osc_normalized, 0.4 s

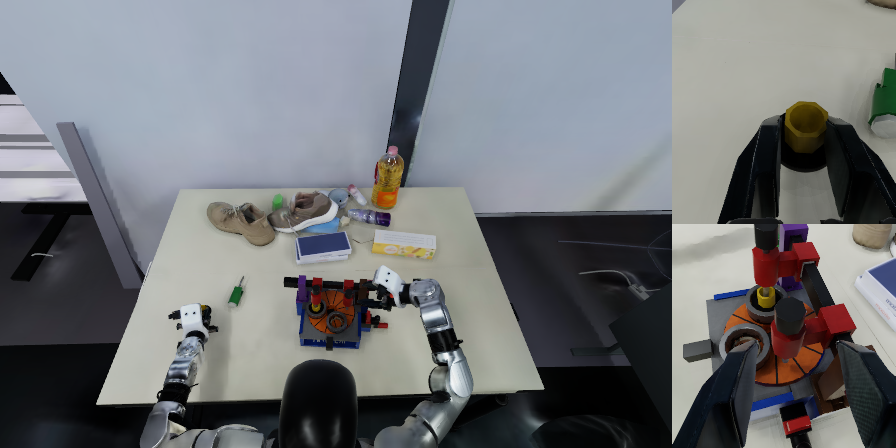R 365 -82 207, 19 84 -50, 98 -21 3, 44. L 354 369 64, 89 24 -38, 25 -97 -1, 22. Camera -84 -17 987, 66 2 -75, 7 -100 3

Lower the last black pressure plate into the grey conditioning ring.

[0.000, 0.000, 0.000, 0.000, 0.000, 0.000, -0.03, -0.047, -0.264, 0.115, -0.005, -0.042, -0.120, 1.00]
